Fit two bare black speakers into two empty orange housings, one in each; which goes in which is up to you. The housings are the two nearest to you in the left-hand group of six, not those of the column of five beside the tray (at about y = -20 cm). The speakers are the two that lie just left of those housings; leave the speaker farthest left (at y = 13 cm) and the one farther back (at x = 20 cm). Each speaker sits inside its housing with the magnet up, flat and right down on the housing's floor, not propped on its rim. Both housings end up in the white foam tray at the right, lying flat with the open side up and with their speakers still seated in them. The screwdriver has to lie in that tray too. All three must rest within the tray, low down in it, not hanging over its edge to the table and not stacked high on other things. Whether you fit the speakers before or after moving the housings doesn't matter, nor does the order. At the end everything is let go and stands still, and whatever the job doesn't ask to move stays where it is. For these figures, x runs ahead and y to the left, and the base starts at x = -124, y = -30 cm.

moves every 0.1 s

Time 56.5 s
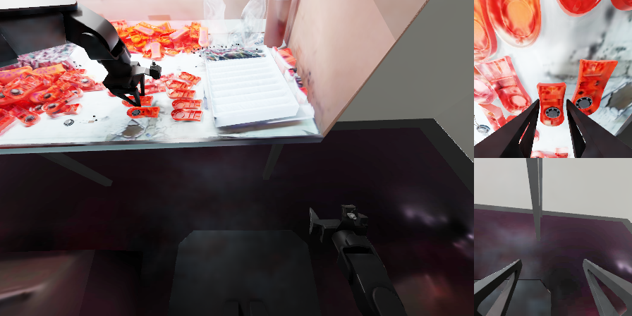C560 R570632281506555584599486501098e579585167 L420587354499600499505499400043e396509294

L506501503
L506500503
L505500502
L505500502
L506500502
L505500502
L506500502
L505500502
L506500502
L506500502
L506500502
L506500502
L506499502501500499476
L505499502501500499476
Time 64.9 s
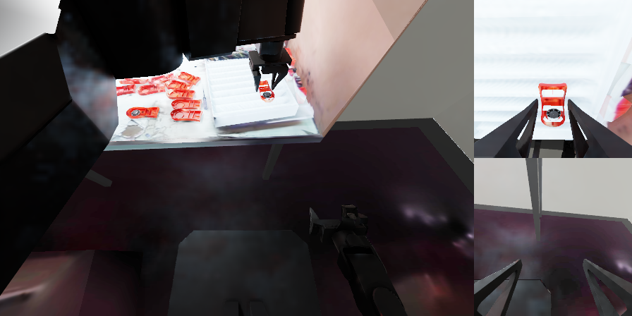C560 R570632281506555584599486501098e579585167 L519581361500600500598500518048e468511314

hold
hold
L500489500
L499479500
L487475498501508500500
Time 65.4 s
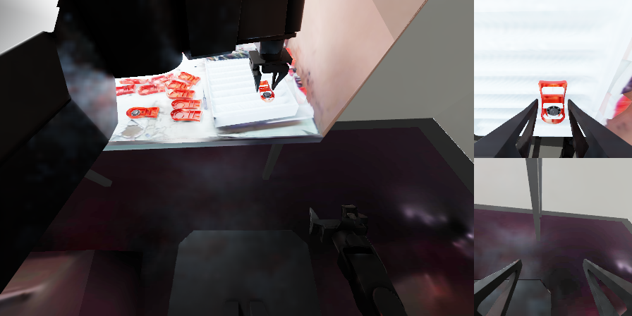C560 R570632281507555584599486501098e579585167 L519579359500600498599500516048e466510314

L472470499503515500500
L456480497502518501500
L450493497501517502500
L467500495501511502500
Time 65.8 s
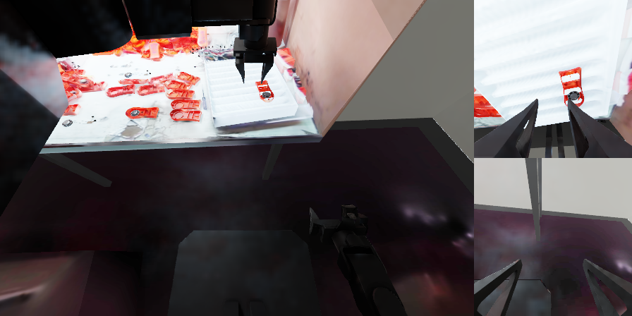C560 R570632281506555584599486501098e579585167 L509573358502600499600498495048e452504314

L470498493501512502500
L466495493501518501500
L467495497501510501500
L463496499501509502500e470484492
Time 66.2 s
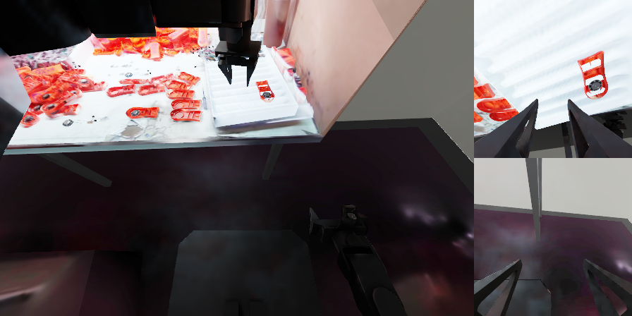C560 R570632281506555584599486502098e579585167 L498574356502600499597498475048e439502313

L463497494501516502500e468482490
L468495494500510502500
L463496497501509501500
L463498494501516501500
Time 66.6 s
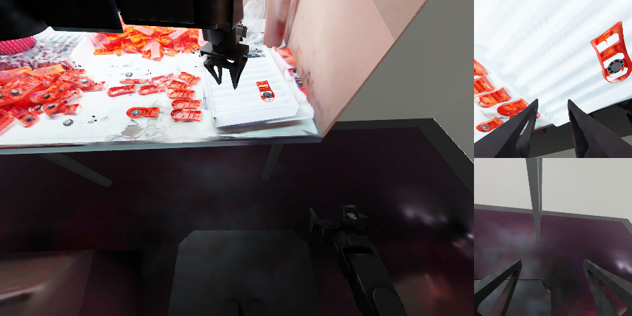C560 R570632281507555584599486501098e579585167 L489573354502600500589498454048e430498310

L467497494500509501500
L465496497501508501500
L464497493501516501500e473486486
L468497494500510502500e479485488
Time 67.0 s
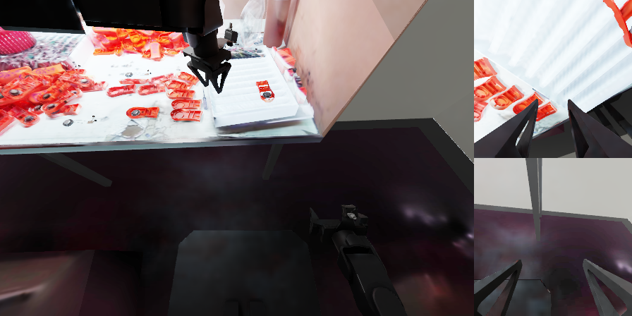C560 R570632281506555584599486501098e579585167 L478574351502600500579499438048e420496306

L463495497500508502500
L464497493500515500500
L465498496501508501500
L463497496501508501500
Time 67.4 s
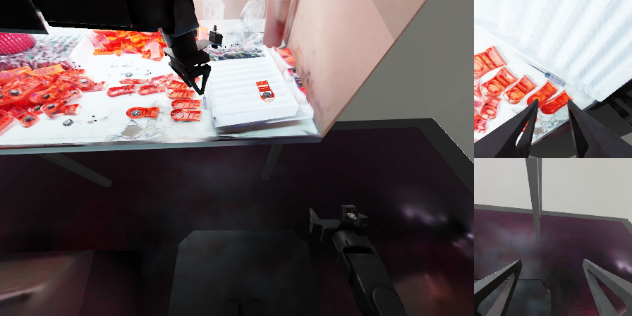C560 R570632281506555584599486502098e579585167 L468574350501600500567499425048e412495302

L464496493501516501500
L469496495500508501500
L465497496500507501500
L464497494501515501500
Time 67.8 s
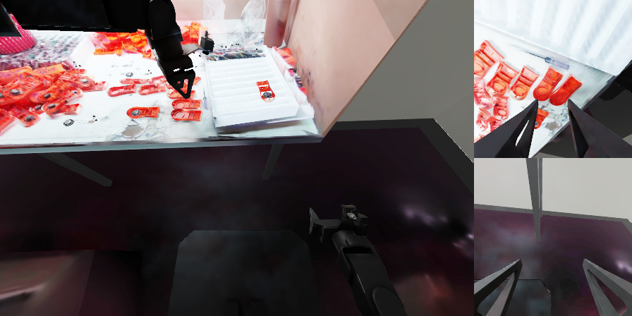C560 R570632281507555584599486501098e579585167 L459574346501600499548499412048e406495298

L467497497501507501500
L465497497500507500500
L463497495500515500500
L466497499501507501500
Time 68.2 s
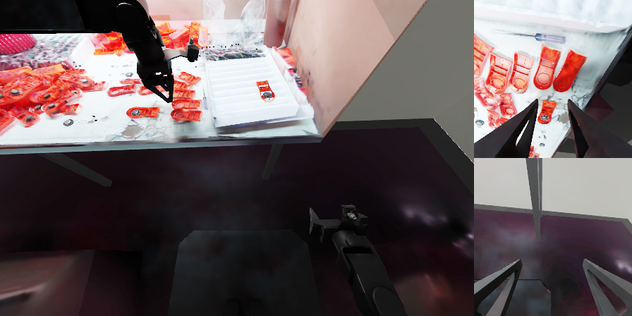C560 R570632281506555584599486501098e579585167 L448574344501600499530499405048e399495293

L463498500501505501500
L463500496501514500500e479506484
L467499497501507500500e481507485
L471502499501503498500
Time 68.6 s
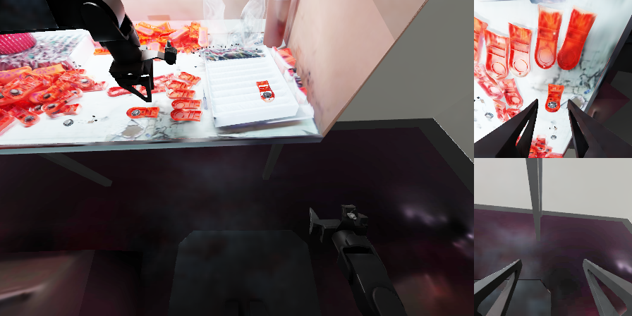C560 R570632281506555584599486502098e579585167 L437573343499600501514501401048e394496289

L477510494499509499500
L474512494499506500500
L477508497500502500500
L485508497500501499500
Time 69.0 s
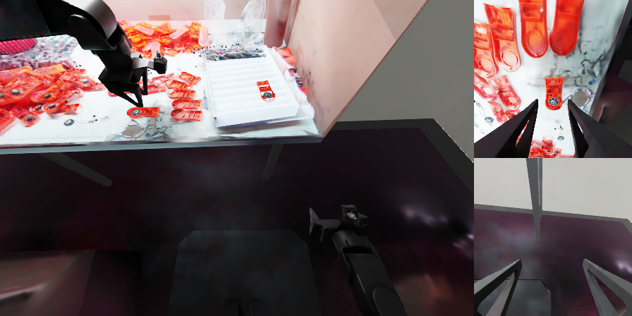C560 R570632281506555584599486501098e579585167 L431576342499600501503501400048e391499287

L489510498500501500500
L489511496499500500500
L489509496499500500500
L489507497
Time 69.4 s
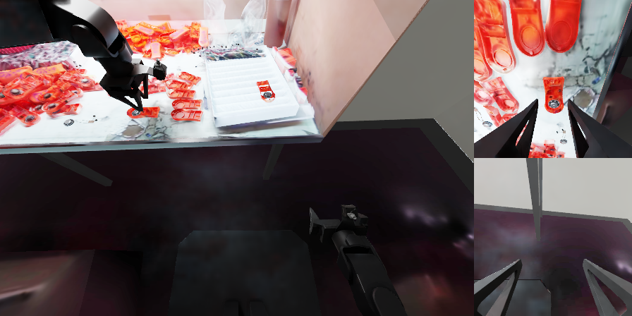C560 R570632281506555584599486501098e579585167 L430579342499600501500501400048e391501287

L493506498
L497505498
L499504499
L499503498
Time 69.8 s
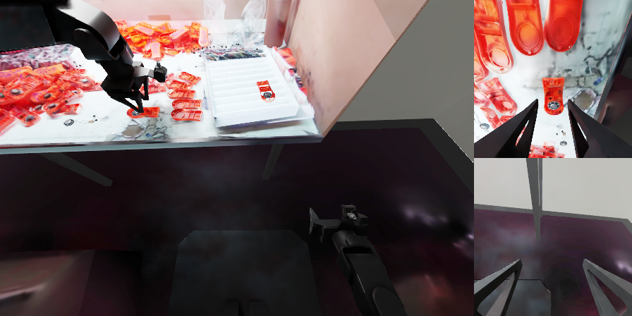C560 R570632281506555584599486501098e579585167 L429581342499600500500500400048e391501287

L498503498
L498502498
L497502498
L497502498
L497502498
L497502498
L497501498
L498501499
hold
L498500499
hold
L498500499
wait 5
L499505499
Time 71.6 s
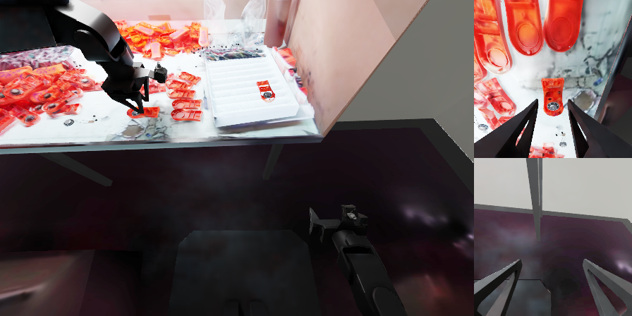C560 R570632281506555584599486501098e579585167 L429582342499600500501500400048e391502287

L500509499500499499500
L500511499499498500500
L499509500
L500507500
